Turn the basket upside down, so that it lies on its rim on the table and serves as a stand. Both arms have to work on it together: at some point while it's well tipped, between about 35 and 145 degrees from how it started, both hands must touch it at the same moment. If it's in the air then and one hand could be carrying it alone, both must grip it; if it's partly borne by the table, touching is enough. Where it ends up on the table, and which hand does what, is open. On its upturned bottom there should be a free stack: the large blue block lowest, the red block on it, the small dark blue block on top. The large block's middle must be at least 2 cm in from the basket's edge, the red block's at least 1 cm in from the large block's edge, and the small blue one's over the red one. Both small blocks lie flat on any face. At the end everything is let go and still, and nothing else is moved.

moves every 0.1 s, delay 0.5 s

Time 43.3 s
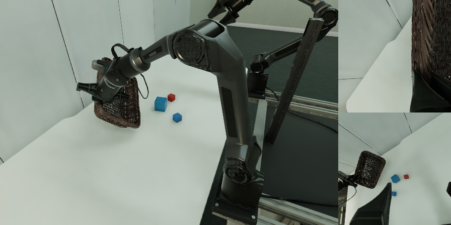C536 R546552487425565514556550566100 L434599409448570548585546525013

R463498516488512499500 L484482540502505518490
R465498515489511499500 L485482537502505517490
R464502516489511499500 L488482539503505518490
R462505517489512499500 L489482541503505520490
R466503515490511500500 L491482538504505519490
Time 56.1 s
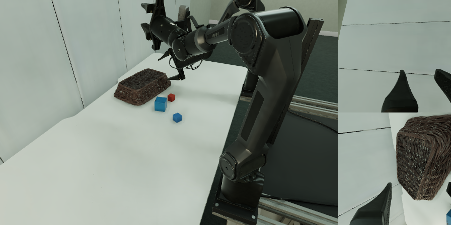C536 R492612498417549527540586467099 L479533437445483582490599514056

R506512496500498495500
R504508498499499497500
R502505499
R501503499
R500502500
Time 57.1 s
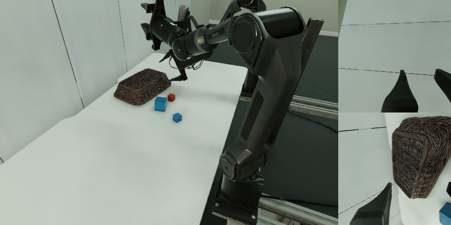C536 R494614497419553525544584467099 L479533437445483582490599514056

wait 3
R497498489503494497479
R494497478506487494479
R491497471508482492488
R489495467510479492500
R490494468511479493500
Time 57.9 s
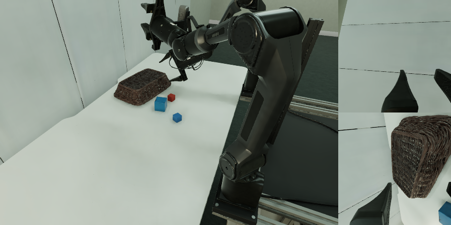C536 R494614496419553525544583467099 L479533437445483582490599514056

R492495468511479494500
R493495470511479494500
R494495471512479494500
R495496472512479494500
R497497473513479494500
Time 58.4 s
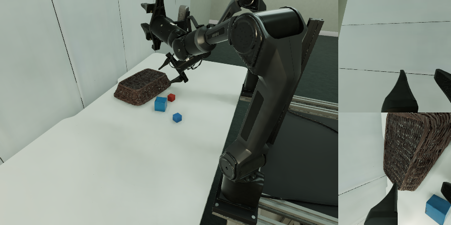C536 R493617488422561514559579482079 L479533437445483582490599514056

R498498475513480494500
R499499476513480494500
R499500478513480494500
R500501479514480494500
R501502481514480494500
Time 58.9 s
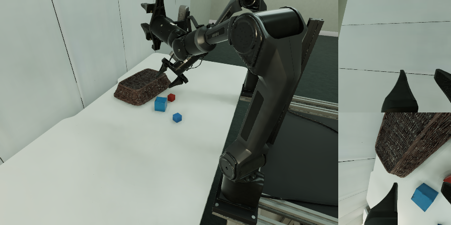C536 R492618476428569501569572511079 L479533437445483582490599514056

R502502482514480494500
R502502484515480494500
R502502485515480494500
R502501487515480495500
R502501488515480495500
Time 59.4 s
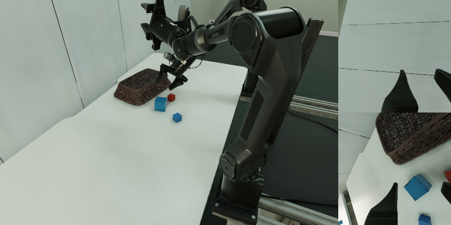C536 R493620467436576495568561541079 L479533437445483581490599514056

R501501489516481495500
R501501490516481495500
R501500492516482495500
R501500494516482495500
R500500495517482495500
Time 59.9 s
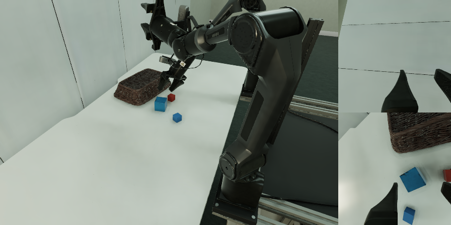C536 R495622461445583494558544568079 L479533437445483581490599514056

R499500496517482496500
R497502498515485497500
R495503499512488498500
R494505499510490498500
R494504499509491498500
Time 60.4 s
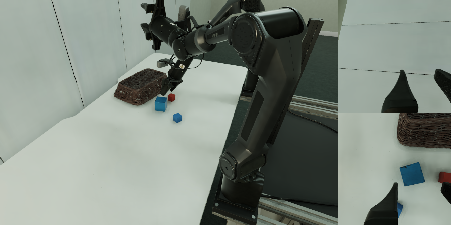C536 R497623458453588499541523588079 L479533437445483581490599514056

R495502498506493499500
R497499498503496500500
R497497498
R497497498
R497497498
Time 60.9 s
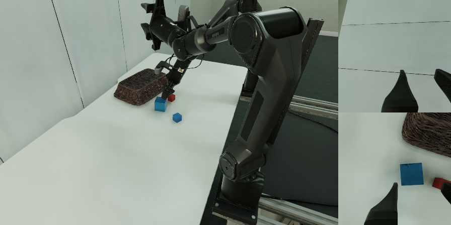C536 R497626458458590507525505597079 L479533437445483581490599514056

R497496498
R498497498
R499498499
hold
hold
hold
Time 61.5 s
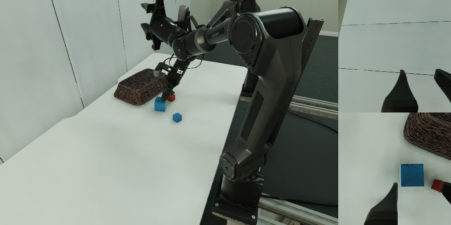C536 R496627458458591508521501598079 L479533437445483581490599514056

R494510500
R488521500
R486530501
R485532501
R487527501
R489521502498502502500
R492512501498502502460
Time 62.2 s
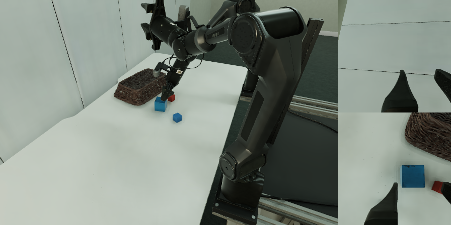C536 R495628458458590508520500598079 L479533437445483581490599514056

R495506501498502502460
R497501500498501501460
R497500500498501501460
R498500500498501501460
R498500500498502501460
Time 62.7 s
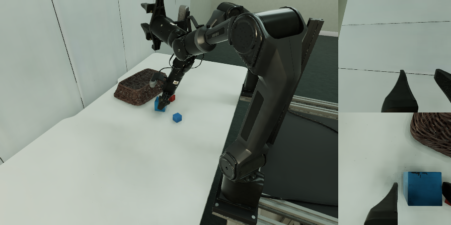C536 R491639458459591509519499598072 L479533437445483581490599514056

R498490500
R499479500
R500466500
R500455501
R500464502
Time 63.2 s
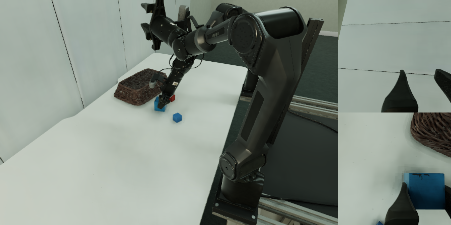C536 R490640458458590509519499598050 L479533437445483581490599514056

R501478502
R501490501
R501494501
R501494501
R501494501
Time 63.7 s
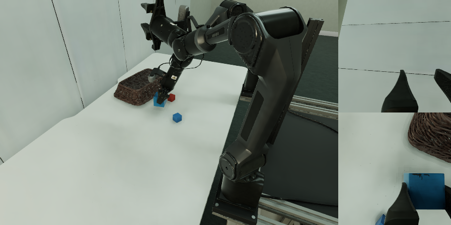C536 R490632458458590508521501598050 L479533437445483581490599514056

R500494501
R500496500
hold
hold
hold
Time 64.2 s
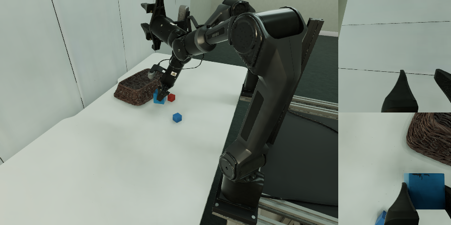C536 R490629458458591508521501598050 L479533437445483581490599514056

hold
R493485507501502501490
R486471515501504501490
R476462528501508501490
R470461539501512501490
R472470542501512500490
R477480540501511498490
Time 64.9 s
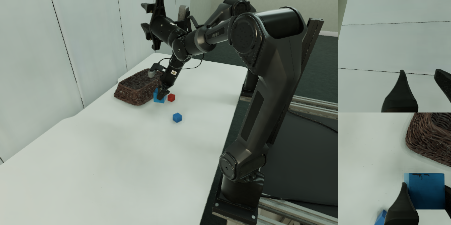C536 R490628458458590509521501598050 L479533437445483581490599514056

R481490536501509497490
R490500523501506496490
R490501525500506497490
R489500530500507497490
R485498536500508498490
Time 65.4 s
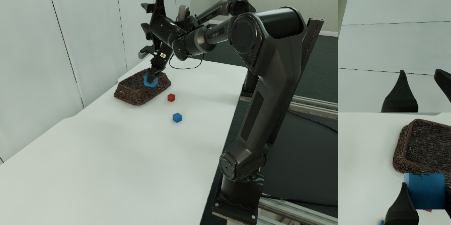C536 R478611470456589515534501594050 L479533437445483581490599514056

R490500527500506498490
R492505529500506498490
R491509532499507497490
R489511536499508497490
R493511527499506498490
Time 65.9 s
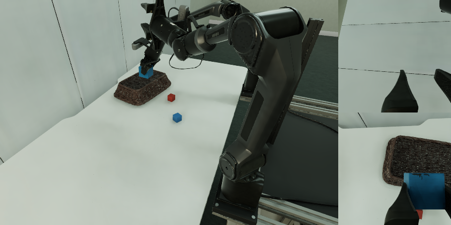C536 R472607482459589520544500590050 L479533437445483581490599514056

R497518519500504498490
R497524513500503498490
R495527509
R494525509
R494520507
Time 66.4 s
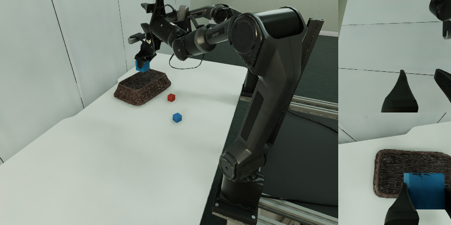C536 R468606496463590523554500584050 L479533437445483581490599514056

R496518505
R497517502
R498518501
R499519501
R499519501
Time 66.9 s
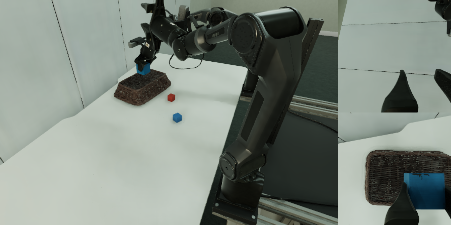C536 R467613501466591524556499583050 L479533437445483581490599514056

R499517502
R499514502
R500511502
R500510501
R500510501
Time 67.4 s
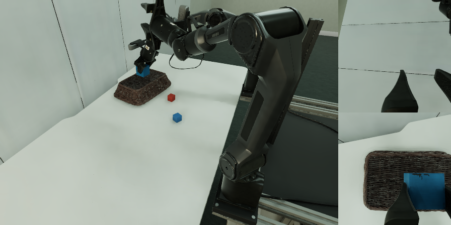C536 R467616501465591524556500583050 L479533437445483581490599514056

R500509501
R499509502
R500508501
R500506501
R500503500
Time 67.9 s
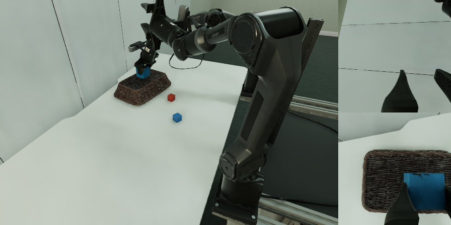C536 R467618501465591524556500583050 L479533437445483581490599514056

hold
hold
hold
R500502500
R500505500
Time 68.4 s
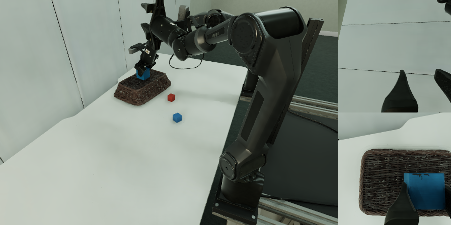C536 R467620501465591524556499583050 L479533437445483581490599514056

R500505500500501500525
R500504500500501499525
R500502500500501499521
hold
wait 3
R503490499
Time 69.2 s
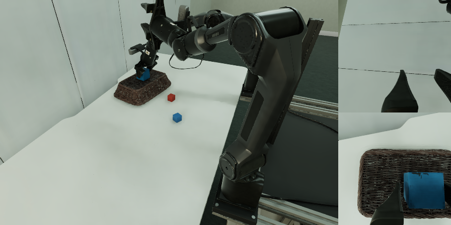C536 R466621502465590525557500582072 L479533437445483581490599514056

R505480498
R509465494500500500484
R512452489500500501484
R518462478500501502491
R525480469500501502500
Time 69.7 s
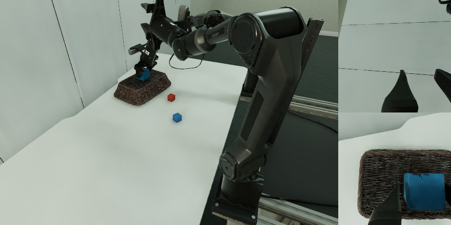C536 R466622502466591525557499582074 L479533437445483581490599514056

R528497467500502501500
R529508469501502501500
R528509471501502502500
R527508473501501503500
R528509474500500504500
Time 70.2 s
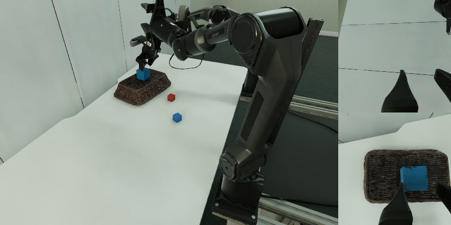C536 R471610499467591526559498581059 L479533437445483581490599514056

R530510475499500504500
R529511476499500504500
R530513477498499503500
R529513479498498503500
R528513481498498503500
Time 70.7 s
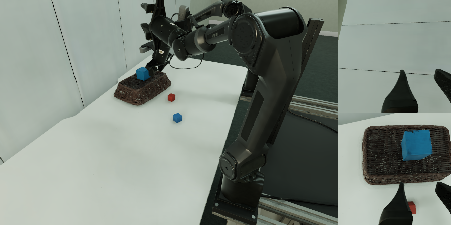C536 R484614488469590529561496579059 L479533437445483581490599514056

R520508485498498502500
R515509488498498502500
R512509491
R511510492
R510508493
